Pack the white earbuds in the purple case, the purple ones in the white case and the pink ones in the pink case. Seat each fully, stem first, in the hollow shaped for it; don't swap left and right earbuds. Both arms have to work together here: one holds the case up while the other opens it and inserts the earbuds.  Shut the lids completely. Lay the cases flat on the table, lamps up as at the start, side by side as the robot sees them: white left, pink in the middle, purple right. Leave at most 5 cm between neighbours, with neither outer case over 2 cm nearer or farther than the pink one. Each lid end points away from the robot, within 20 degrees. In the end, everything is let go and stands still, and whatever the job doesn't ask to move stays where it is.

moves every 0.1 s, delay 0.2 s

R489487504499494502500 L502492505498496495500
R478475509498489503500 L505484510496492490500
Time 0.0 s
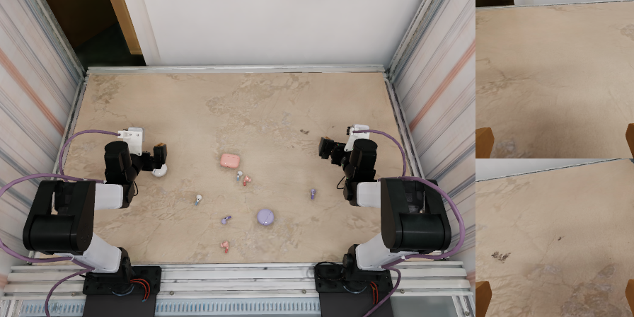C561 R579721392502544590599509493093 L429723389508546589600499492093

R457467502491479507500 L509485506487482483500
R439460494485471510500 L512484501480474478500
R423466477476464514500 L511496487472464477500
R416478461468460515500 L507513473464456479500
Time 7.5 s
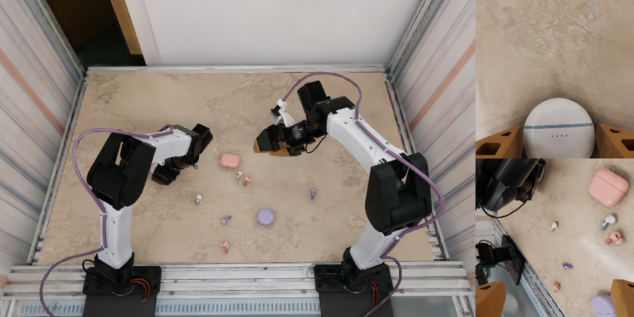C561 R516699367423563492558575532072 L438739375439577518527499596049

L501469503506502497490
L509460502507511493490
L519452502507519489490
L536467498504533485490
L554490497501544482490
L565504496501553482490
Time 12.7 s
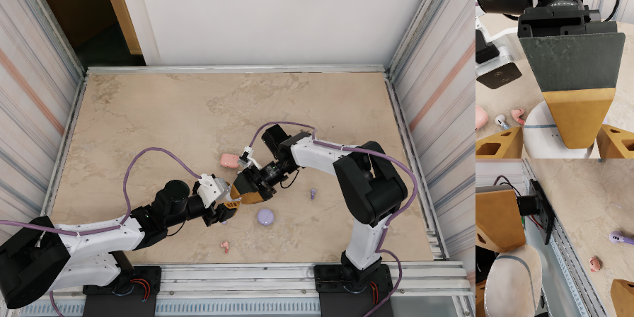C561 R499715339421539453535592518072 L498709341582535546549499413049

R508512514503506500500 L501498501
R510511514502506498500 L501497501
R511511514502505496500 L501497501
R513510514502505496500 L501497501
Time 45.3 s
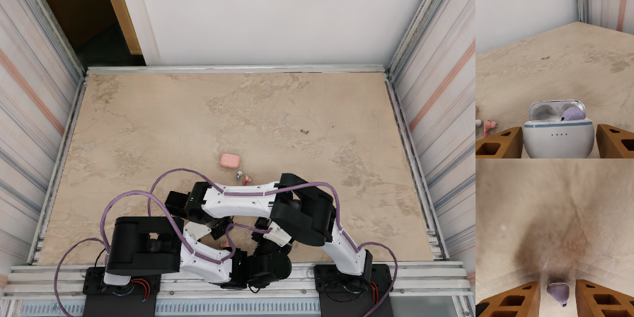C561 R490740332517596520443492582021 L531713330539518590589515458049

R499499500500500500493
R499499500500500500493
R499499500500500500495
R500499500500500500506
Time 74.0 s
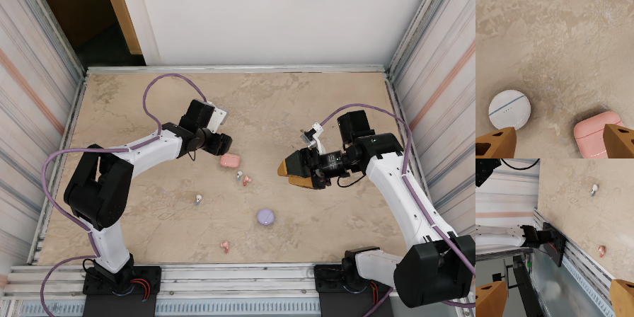C561 R528683341411545497544589512070 L486722391534581548583498445059

R498507502492502502500 L540511412496569492500
R498508501494501501500 L540508412498568488500
R499509501495500501500 L537510412499565483500
R499509501495500501500 L535511412499562480500
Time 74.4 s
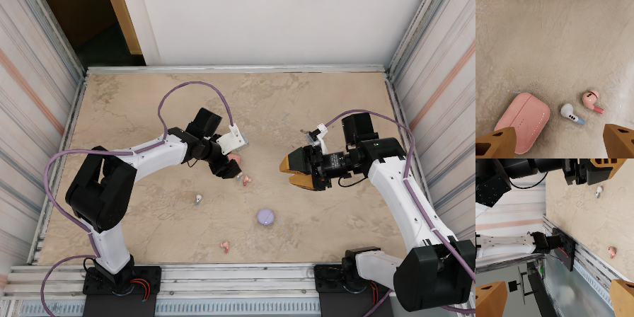C561 R528682342409541499541591504070 L500724372557580517534495406059

R499509501495500501500 L528508419498554479505
R499509500496500500500 L522503427498547478505
R500508500496500500500 L513500441498536481500
R500505500 L507499452497527484500
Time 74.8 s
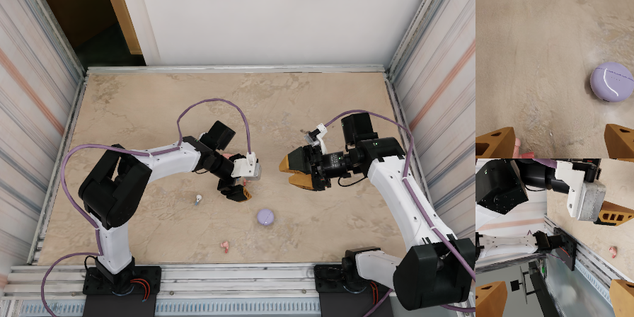C561 R528683342408540498540592502070 L512727353570569483479497402062

R500503500 L501499464496518490500
L498500473495512494500
L496501478495508496500
L495502480494506498500
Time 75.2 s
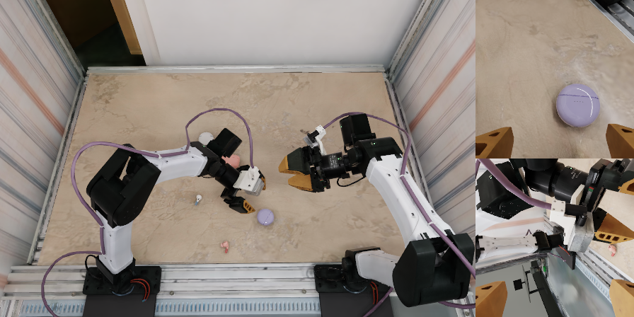C561 R528684342409540497540592500070 L516726344573560468457504410064

L495503480494505499500
L495503481494505499500
L495503483495504500500
L497501489496503500500
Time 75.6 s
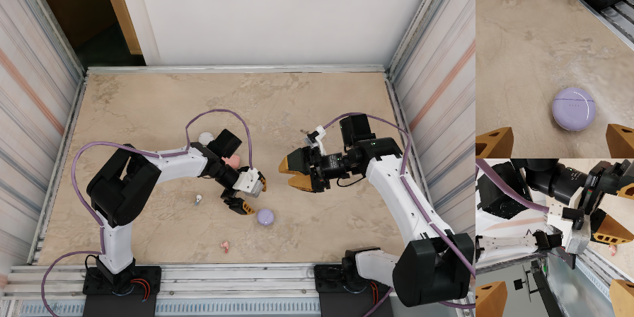C561 R528684342408540497540592500070 L516726342573559465454504411064

L497500493497502501500
L498500496
L498501498
hold
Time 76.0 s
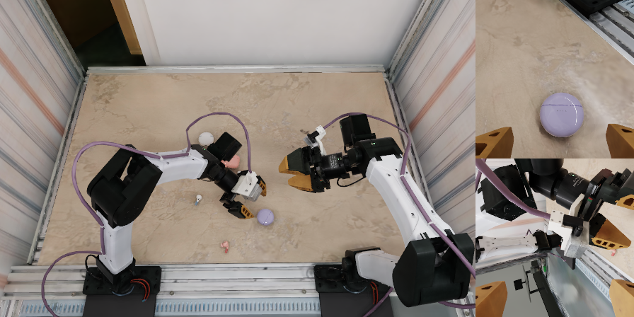C561 R528684342408540497540592500070 L515726339573556461451503413064

hold
hold
L501499502
L502498502
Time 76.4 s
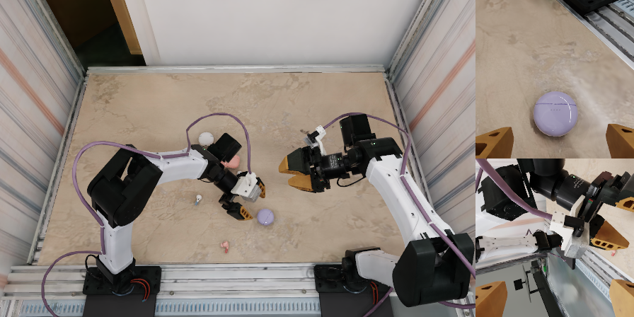C561 R528684342408540497540592500070 L515727338572557460451501413064

L502498502
L502498503
L502498503
L501498503
L501499502
hold
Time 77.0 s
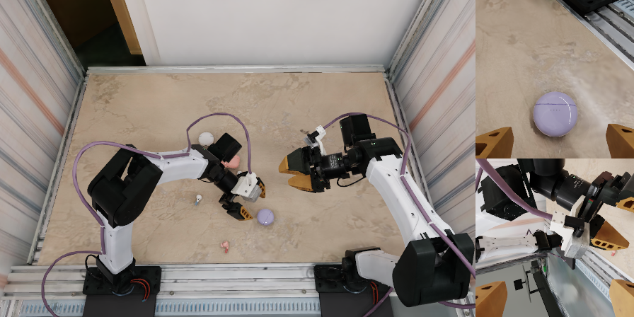C561 R528684342408540497540592500070 L515727338572557460451501413064

hold
L509506497
L518512493501501500500
L521520492
L520524495501501500500
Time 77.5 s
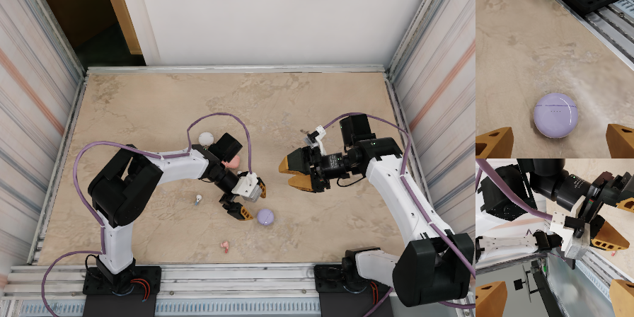C561 R528684342408540497540592500070 L516727338571557459450500413064

L513523503
L508521507
L505514508503498499500
L504511507503499499500
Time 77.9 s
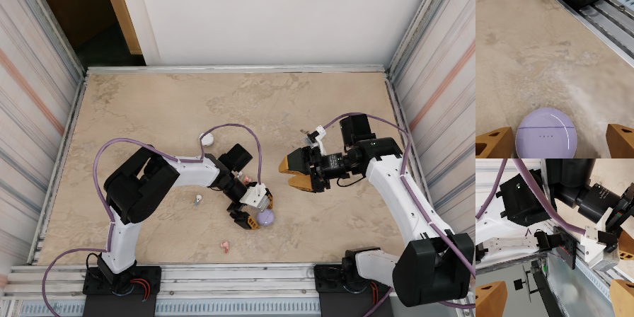C561 R528684342408540497540592500070 L520735334569557455447498415064

L502508505
L502505505503499499500
L503502506503499499500
L503501506503499499500
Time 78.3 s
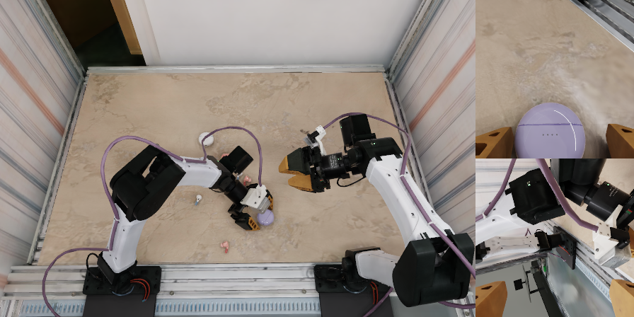C561 R528684342408540497540592500070 L520738334569557455447497415064

L503501506503499499500
L502501505503499499500
L502502504
L501502503
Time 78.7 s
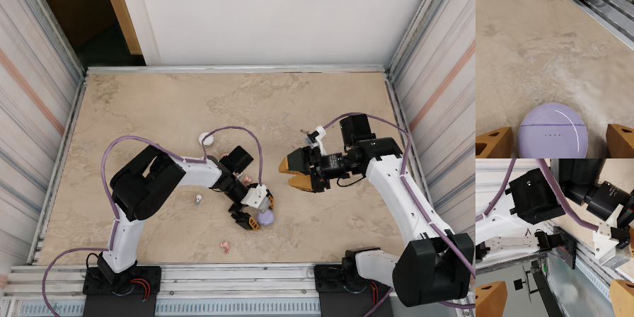C561 R528684342408540497540592500070 L521738334569557456447498415064

L500502502
hold
hold
hold
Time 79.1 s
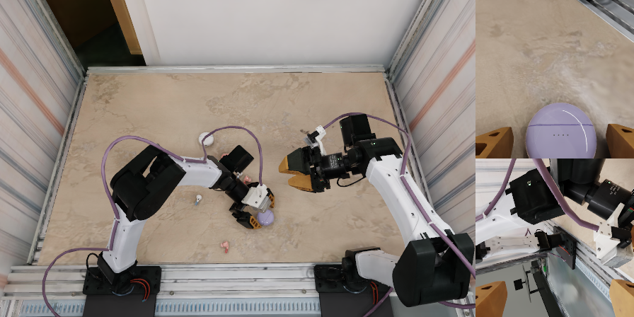C561 R528684342408540497540592500070 L522738336570557457447501415064

hold
L498501499
L498501499
L498501499
L499501498
L499501498
L499501499
L498501499
L498501499
L499501498
L499501498
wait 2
L500500500499499500460
L500500500499499500460
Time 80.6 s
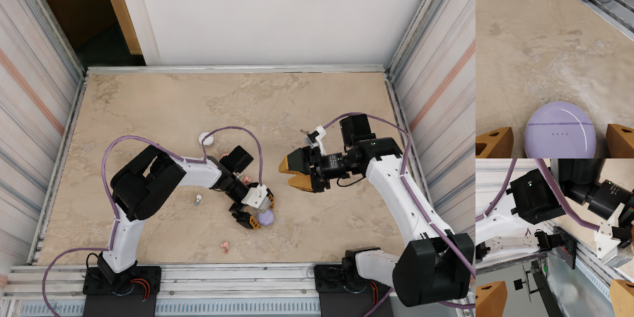C561 R528684342408540497540592500070 L521738335570558457447501415064

L500499500500500500460
L500499500500500500460
L500499500500500500460
hold
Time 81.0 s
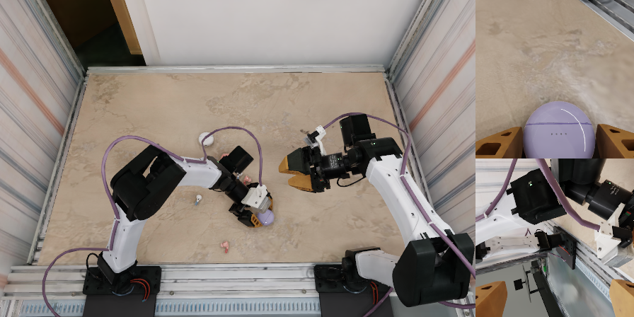C561 R528684342408540497540592500070 L521739335570558457448500415049

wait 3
L501481501502499498490
L502462502504499496490
L503445512503491491490
L504430523504483486490
L500427537500473478490
L498426553498466471490
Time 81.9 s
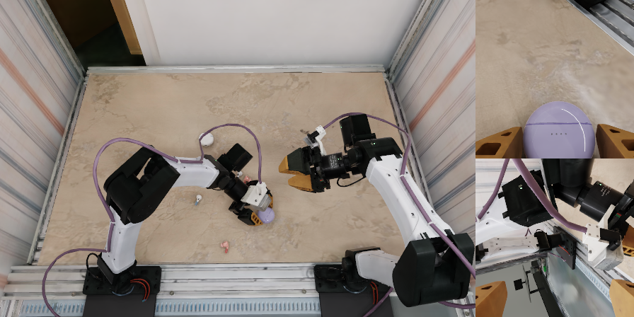C561 R528684342408540497540592500070 L521732336573556460451502413049

R496507507 L490422554495465464490
R493515515500499500500 L485410548495468458490
R486532526500497500500 L485424534497476460490
R481545534499497501500 L486441523500484463490
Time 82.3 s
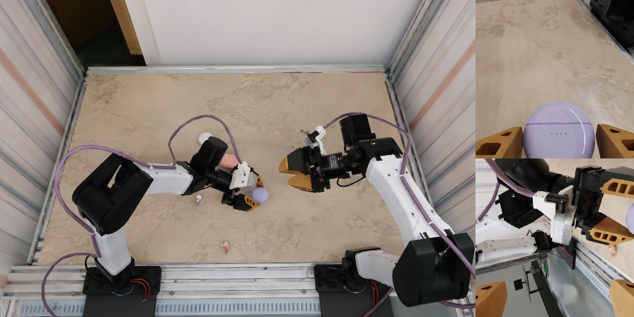C561 R528685343408540497540592500070 L516721347591540486485500401049

R470550529501496501500 L491461513504491472490
R462547524503497501500 L497479507506496481490
R459534517506499501500 L501480505508499487490
R461526516508503500500 L502477505509499490490
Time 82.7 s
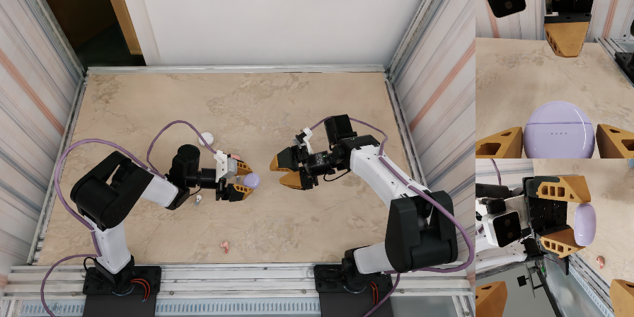C561 R522700350409540491541591495070 L511714353599516503504493400049

R469517515508506500500 L501478504508500492490
R475512515507508500500 L500482504507499494490
R484506516506508500500 L500485504506499495490
R489503514505507500500 L500486504506499496490
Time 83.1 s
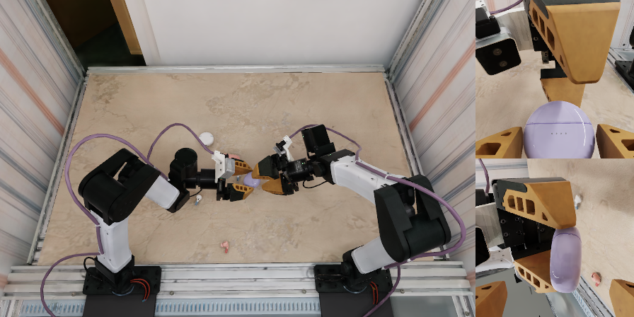C561 R512709350409540491540592498070 L511712353599510503504494400049

R493501512504505500500 L500488504505499496490
R494502508503503499500 L500491504504499497490
R495502506503502499500 L500493503503499498490
R495503505503502499500 L500496502
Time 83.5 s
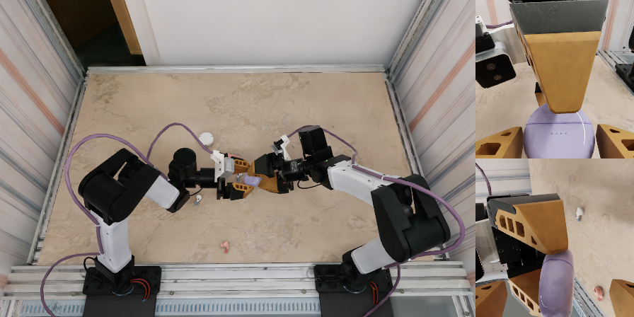C561 R510709353408539496539592498070 L511710353600507503504497400049

R496503504 L500498502
R498502503 L500498502
R499502502 L500499502
hold
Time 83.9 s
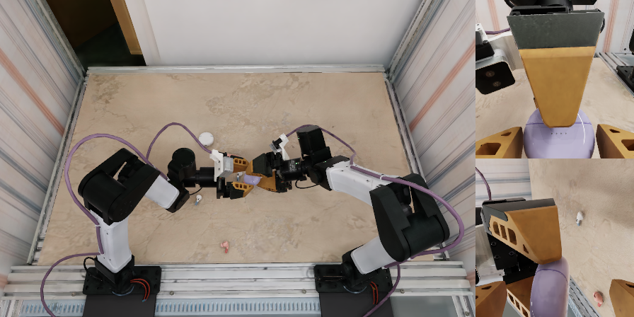C561 R509710354408540498540592499070 L511709353600506504504499400049

hold
hold
hold
hold
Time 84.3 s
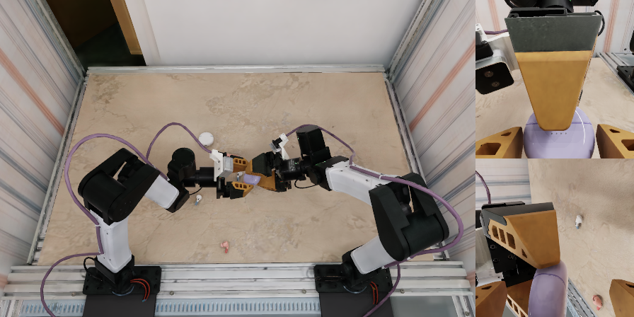C561 R509710354408540499540592500070 L511709354600506504504499400049

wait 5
R504505499499501499500
R507510499500502499500
R510515499500503499500
R512515501502505499500
R512513504503505499500
R512511507504506499500
R513511507501506498500
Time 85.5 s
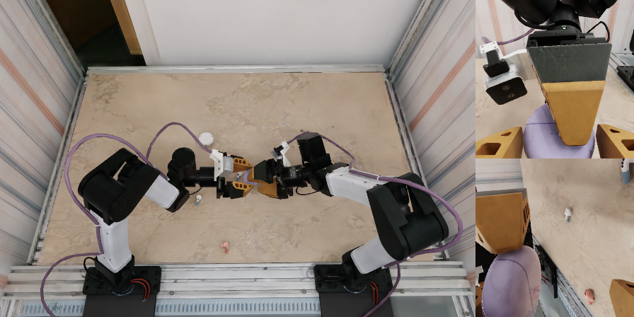C561 R510715351409541498541591498071 L511709354600506504504499400049

R514511506500506497500 L500498500
R516510506498506497500 L500496500
R517510505497505497500 L500496500
R518509505497504497500 L500496500
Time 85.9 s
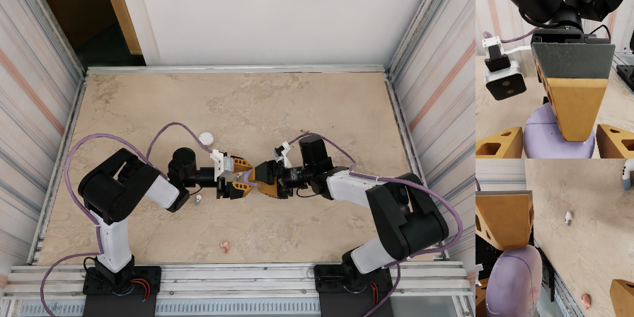C561 R511715351408539501539592502071 L511709354600507504504497400049

R518508504497503497500 L500495500
R518507502496503497500 L500495500
R518507502496502497500 L500495500502501498490
R518505502495502497500 L500494500503501498490
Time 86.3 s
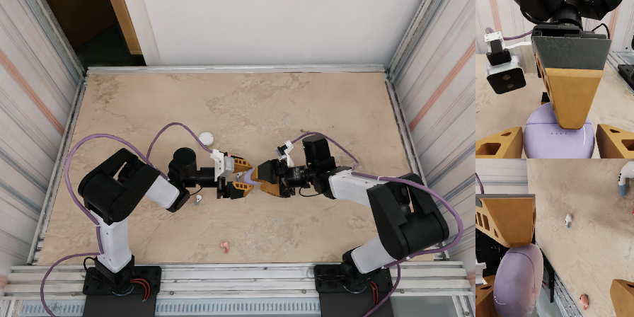C561 R512715352407538502538592503071 L511710354600507505505497400049

R518505502495502497500 L500494500503501498490
R519504502495502497500 L499494500503501498490
R518504502496502497500 L500494500503501498490
R520501501496501497500 L500494499503501498490
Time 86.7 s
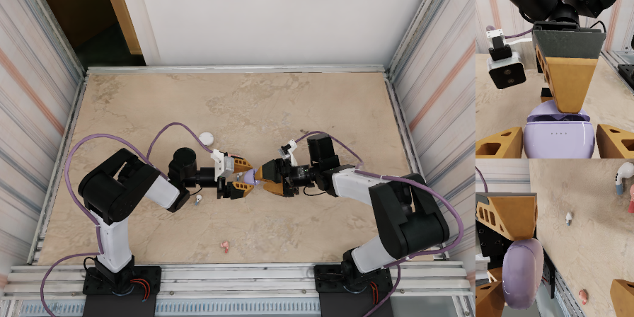C561 R515714353407536501536593503071 L511710354600508505505497400049

R521497500496499497500 L501495498502501498490
R520489501498498499500 L501498498
R520485501 L501501498
R515489497498498501500 L500504498
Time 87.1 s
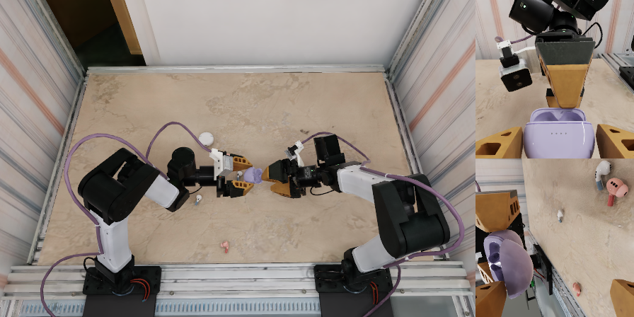C561 R520716353408539500539592500071 L511708354600505505505500400049

R508489495498497502500 L500505498497501502490
R503489497499497503500 L500505498497501502490
R502488500500499503500 L500505498497500502490
R502488502500499504500 L500505499497500502490
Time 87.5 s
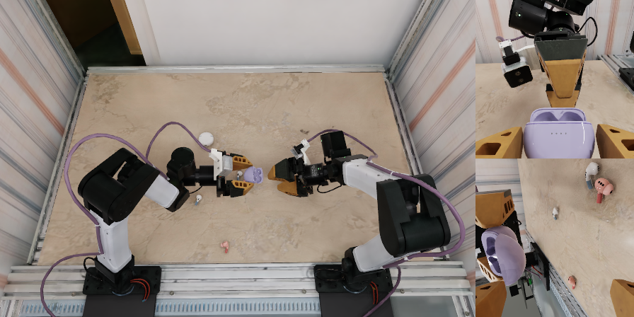C561 R524715353409542499542591499071 L511707354600504504504501400049

R502488502500500504500 L500505499498500502490
R501489502500500503500 L500504499
R500493501 L500503499
R500495500
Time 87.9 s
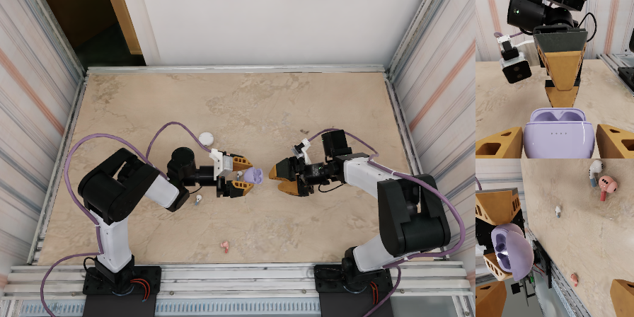C561 R525714353408540498540592499071 L511708354600505504504500400049

R500497500
R501498501
R500498501
R500498501
